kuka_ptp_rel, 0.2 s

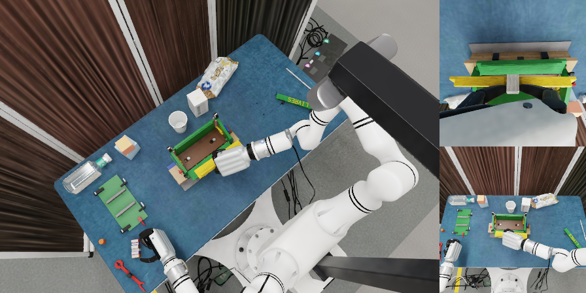R joints 79 -73 -5 -108 -70 48 -58, 369 4 175, 44 -3 -90, 5 100 0, 17, tips -9 80 128, -8 121 133, -15 88 81, -33 87 76, -52 92 73. L joints 20 -94 -37 -94 -68 -41 -78, 327 403 97, 46 74 -50, 85 -53 0, 72, tips -7 54 139, -7 143 147, 6 89 89, 23 90 84, 42 97 82. Camera 139 207 1201, 26 -21 -94, -64 -77 0

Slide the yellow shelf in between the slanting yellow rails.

R: PTP_REL {A1 0.47, A2 -0.89, A3 0.18, A4 1.40, A5 -0.50, A6 -0.54, A7 0.90}
R: GRIP(0.0)
L: GRIP(79.7)
